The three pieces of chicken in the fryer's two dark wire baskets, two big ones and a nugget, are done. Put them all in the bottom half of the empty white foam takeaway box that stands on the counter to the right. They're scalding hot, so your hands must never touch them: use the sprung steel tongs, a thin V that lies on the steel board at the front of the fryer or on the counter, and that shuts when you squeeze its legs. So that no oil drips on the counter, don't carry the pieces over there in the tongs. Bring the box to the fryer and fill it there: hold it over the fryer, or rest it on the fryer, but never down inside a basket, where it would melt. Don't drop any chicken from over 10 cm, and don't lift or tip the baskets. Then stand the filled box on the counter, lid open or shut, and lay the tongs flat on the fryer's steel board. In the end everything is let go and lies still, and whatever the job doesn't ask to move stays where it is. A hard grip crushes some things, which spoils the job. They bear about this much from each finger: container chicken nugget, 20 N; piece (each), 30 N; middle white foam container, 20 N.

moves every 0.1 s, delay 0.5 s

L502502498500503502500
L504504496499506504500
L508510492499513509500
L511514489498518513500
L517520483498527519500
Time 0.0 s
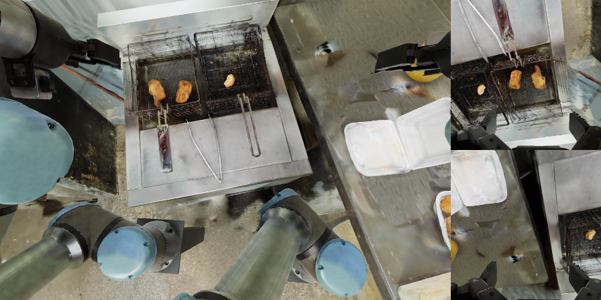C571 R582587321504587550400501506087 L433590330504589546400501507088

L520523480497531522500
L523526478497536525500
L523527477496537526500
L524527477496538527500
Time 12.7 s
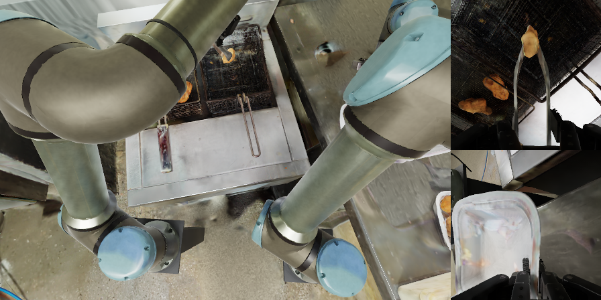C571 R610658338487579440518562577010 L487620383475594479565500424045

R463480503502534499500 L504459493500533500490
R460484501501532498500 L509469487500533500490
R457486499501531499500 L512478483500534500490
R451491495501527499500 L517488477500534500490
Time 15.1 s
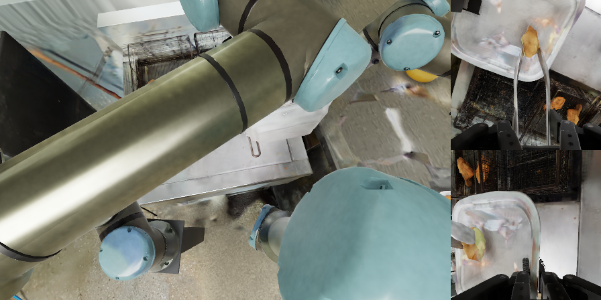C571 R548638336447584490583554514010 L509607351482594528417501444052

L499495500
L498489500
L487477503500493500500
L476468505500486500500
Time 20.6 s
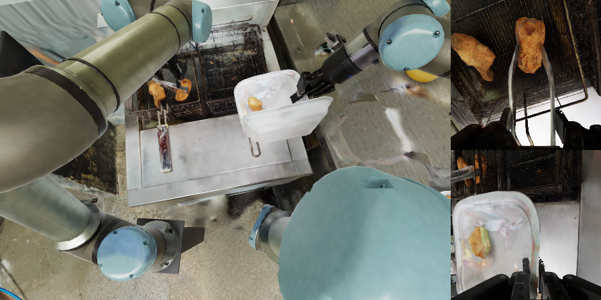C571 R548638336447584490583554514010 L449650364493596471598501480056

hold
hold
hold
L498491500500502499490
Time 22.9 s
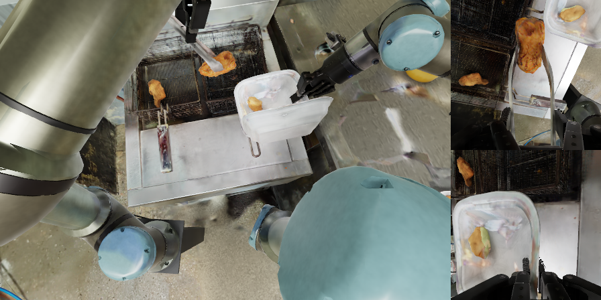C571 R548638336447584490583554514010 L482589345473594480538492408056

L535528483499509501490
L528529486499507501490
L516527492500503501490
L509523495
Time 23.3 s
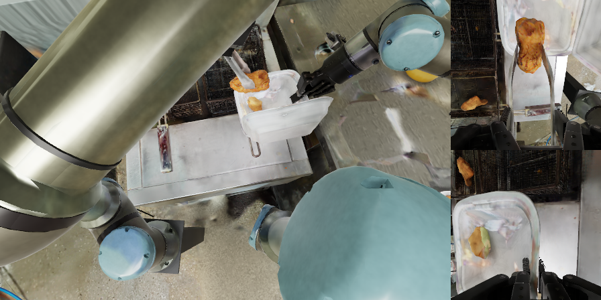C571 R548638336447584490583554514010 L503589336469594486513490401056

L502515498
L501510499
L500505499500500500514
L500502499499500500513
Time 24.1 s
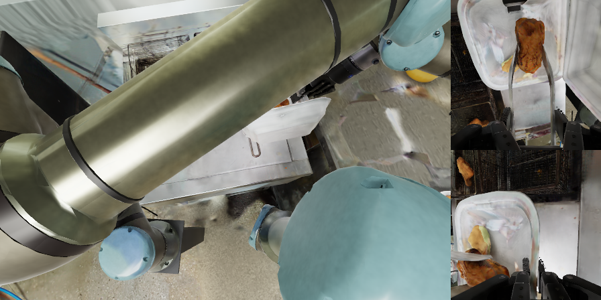C571 R548638336447584490583554514010 L514604331466594489503489401058

hold
hold
L499495499
L498490500
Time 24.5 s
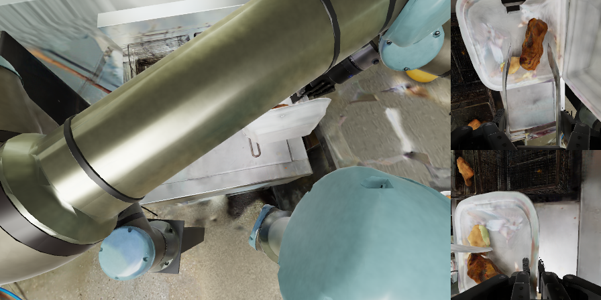C571 R548638336447584490583554514010 L514604331467594488503489401069

L487480502500495499500
L476475504500490499500
L457476507501481500500
L447481509502476500500
L438490511502470500500
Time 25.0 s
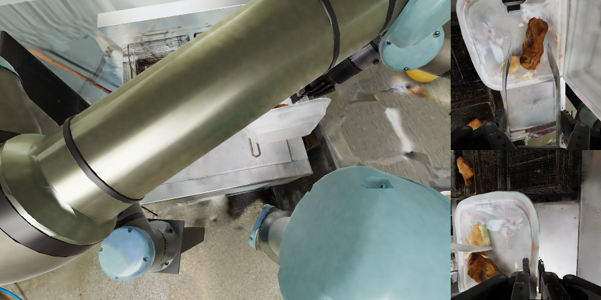C571 R548638336447584490583554514010 L514602330466593488503489401069

L437497511502468500500
L438502511502467501500
L441503512502467501500
L444505513502467501500
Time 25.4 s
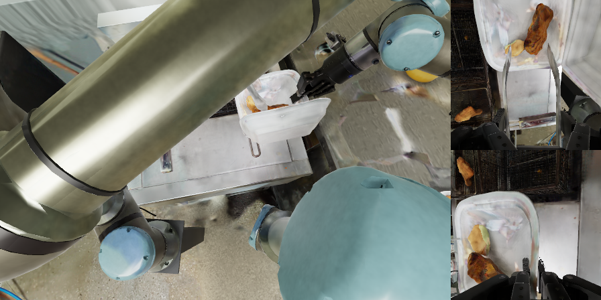C571 R548638336447584490583554514010 L501594333470594483523490403069

L446506515501467500500
L450513516501467501500
L453519517501467501500
L457529518501467502500
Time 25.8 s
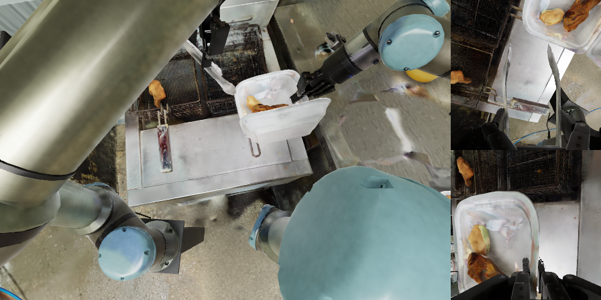C571 R548638336447584490583554514010 L478594337478594474560492420069

L459533520501467502500
L462537523501466502500
L463538525501466502500
L464539527501467502500
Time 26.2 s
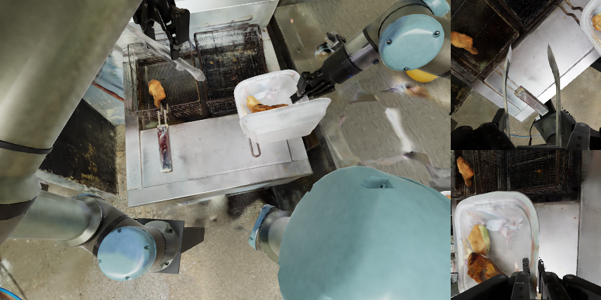C571 R548638336447584490583554514010 L460598342489594469587494452069

L465540528500468502500
L470545527500471501500
L474550524500475501500
L483554518500482501500
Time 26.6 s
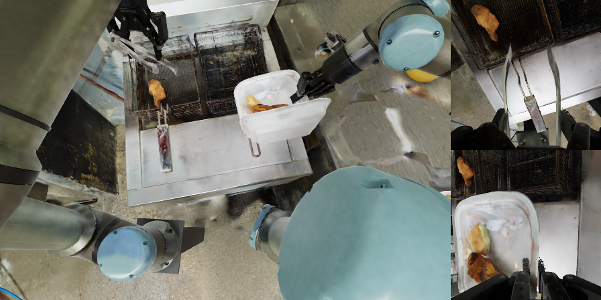C571 R548638336447584490583554514010 L445610350501595468600497493069

L489553513500487501500
L495541507500492500500
L497529504500495500500
L498514501
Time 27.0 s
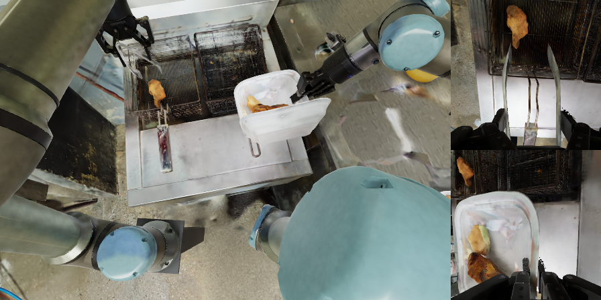C571 R548638336447584490583554514010 L434626360511595471595498530069

L499507500
hold
hold
hold
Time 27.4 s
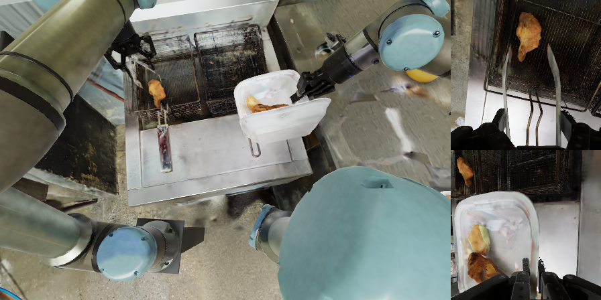C571 R548638336447584490583554514010 L431641364514595473591499542069

L501506499501500501500
L503512497502500501500
L505521497503500502500
L505525499504500502500
L502526503
L499524506
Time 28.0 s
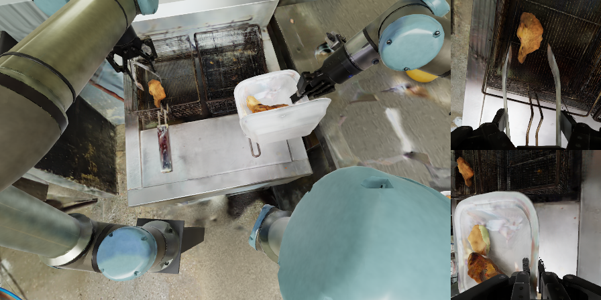C571 R548638336447584490583554514010 L431644364514595473591499542069

L497522508
L496521508
L496515506
L497511505
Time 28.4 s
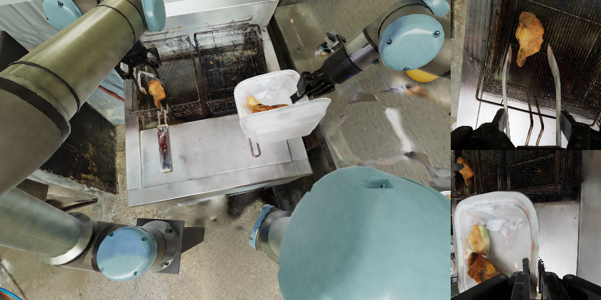C571 R548638336447584490583554514010 L433652363511597477591499542069

L498504502500500500460
L499501501500500500460
L500498500500500500460
L500498500500500500460
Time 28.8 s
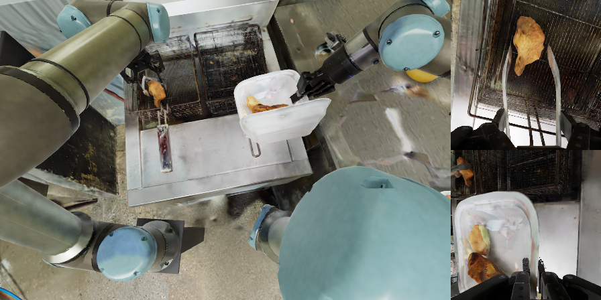C571 R548638336447584490583554514010 L432660366511597477591499542069

L500491501500500500460
L500484501500500500460
L500463501
L500448501
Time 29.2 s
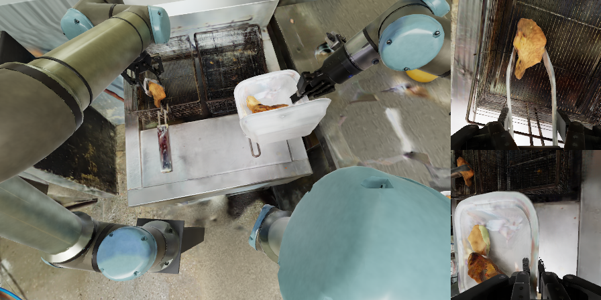C571 R548638336447584490583554514010 L431661366511597477591499542059

L500447501
L500458501
L500478500
L500489501
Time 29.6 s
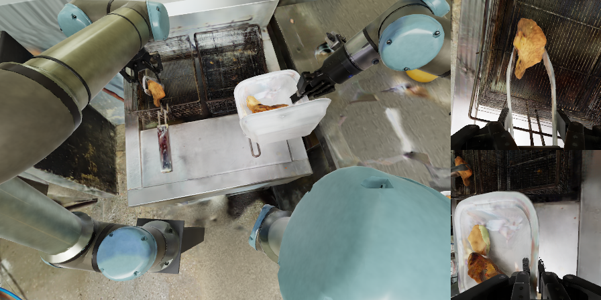C571 R548638336447584490583554514010 L431656366511596476591500542059

hold
hold
L498491500500502500490
L497482500500504500490
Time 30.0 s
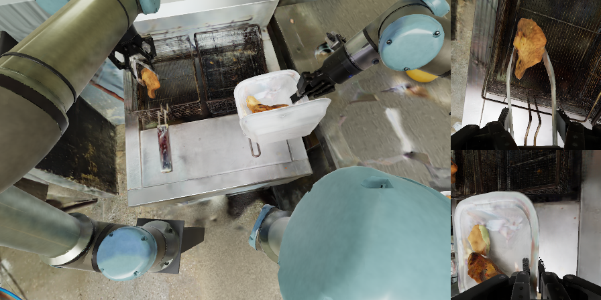C571 R548638336447584490583554514010 L431640367511596476591500542059

L497464497500511499490
L500451493499517499490
L509441488498525499490
L517440485498528500490
L525440483498531500490
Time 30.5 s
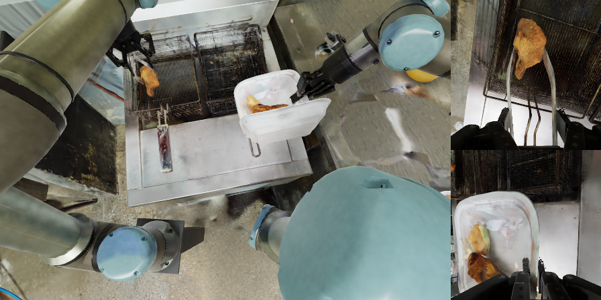C571 R548638336447584490583554514010 L431637366511596476591500540059

L528441483498532500490
L533445484497532500490
L534448485497532500490
L541459485497530501490
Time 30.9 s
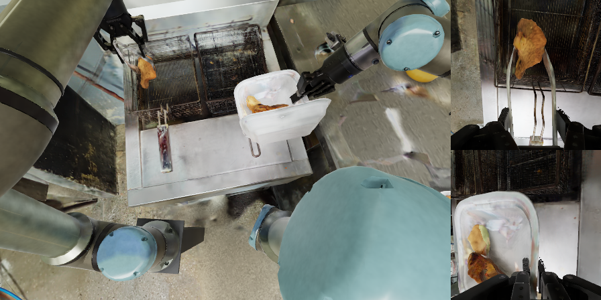C571 R548638336447584490583554514010 L433618363505596471599499514059

L546468485498529501490
L554481483498527501490
L558487482499527501490
L562492482498526501490
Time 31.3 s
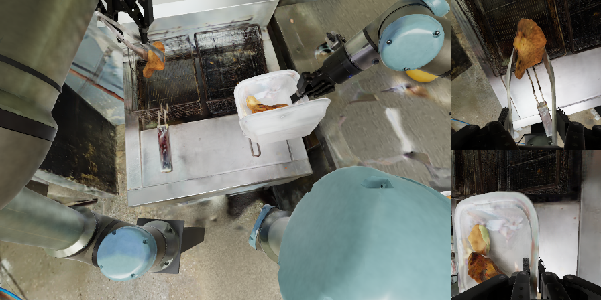C571 R548638336447584490583554514010 L444598356492595468597499474059

L563492483499526501490
L564493484498525502490
L565495484498525502490
L563499486498523502490
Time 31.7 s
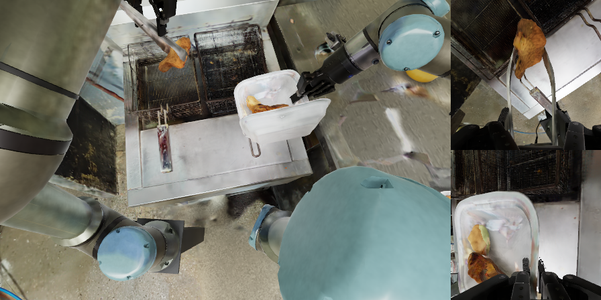C571 R548638336447584490583554514010 L463589350480593471581499442059

L561504486499521501490
L555513487499516501490
L551519487499513501490
L539524489500509501490
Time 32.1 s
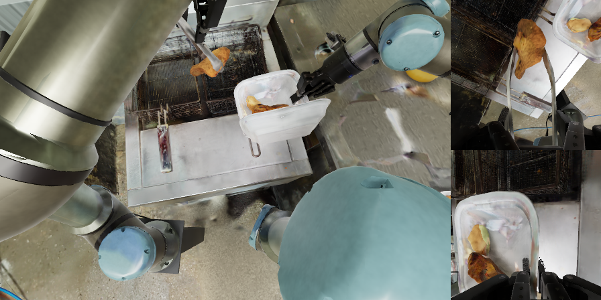C571 R548638336447584490583554514010 L486587344469592477558499419059

L532526490500508501490
L518524495500504500490
L511521497
L504516499
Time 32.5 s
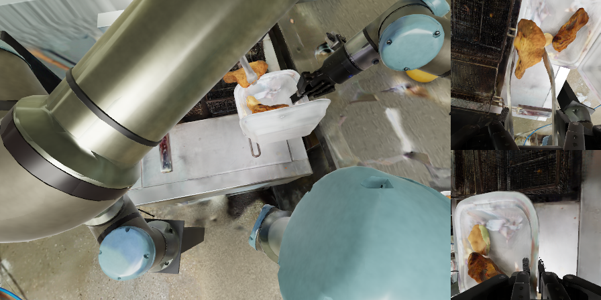C571 R548638336447584490583554514010 L507590339464592483539498408059

L502510499
L500503500500501500514
L500500499500501500509
L500499499500501500509
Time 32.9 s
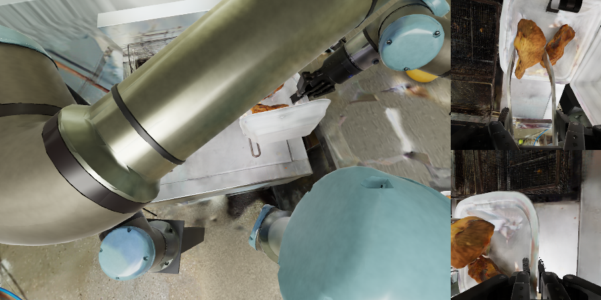C571 R548638336447584490583554514010 L515599337462592485533498405059

hold
hold
hold
hold
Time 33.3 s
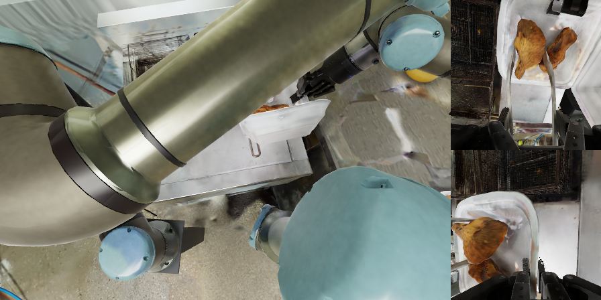C571 R548638336447584490583554514010 L516602337462591485532498405065

hold
L499494500
L499489500
L487480498500503499500
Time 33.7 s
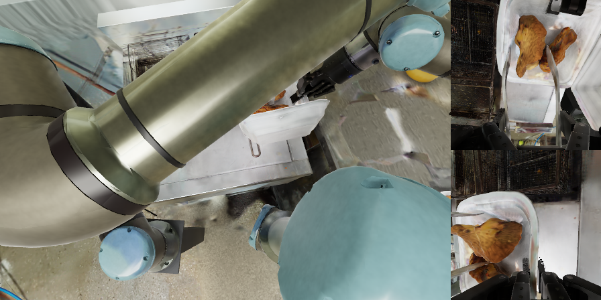C571 R548638336447584490583554514010 L516601336462591486532498405069

L476476495501505497500
R508500501500498500500 L455479490501509494500
R515500502500497500500 L443485487502511492500
R534500506500492501500 L439506484502513491500
R546499508499489501500 L444521484502513491500
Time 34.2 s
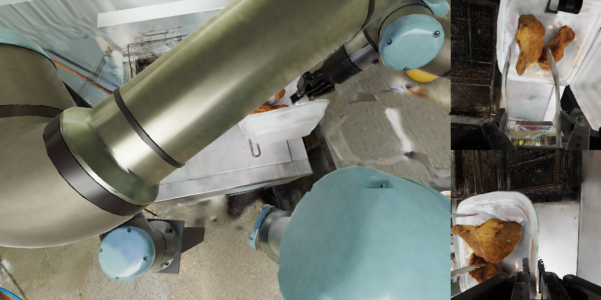C571 R548638336447584490583554514010 L515598336462592486531498405069

R562500511499484501500 L455546484501512492500
R567500511499481501500 L463558485501511492500
R566505511499477501500 L477570488500510490500
R559508509499474501500 L486571491500509488500
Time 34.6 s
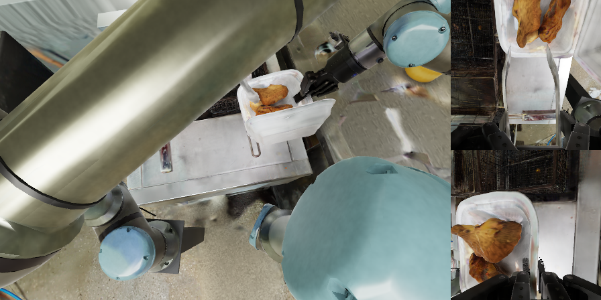C571 R553638337447584488582555517010 L496593332469595493518498402069

R548514506499471501500 L501574497500508485500
R542516503499468501500 L509576500500508483500
R534519501499466501500 L519576504499508479500
R532520500499466500500 L524574504498507477500
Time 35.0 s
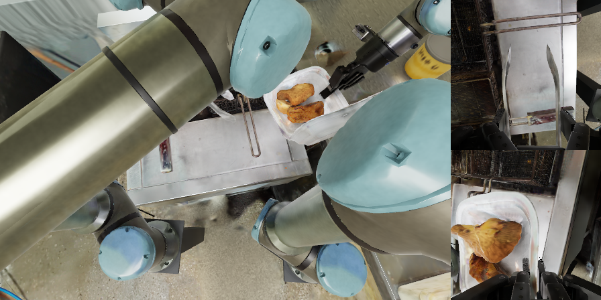C571 R580638341451583472574556538010 L482616326481598498501498400069

R529521498499467500500 L529570506497506474500
R529523497500467500500 L530567506496506473500
R528529495499470501500 L522559505496504475500
R528535494499473501500 L514553504497503479500
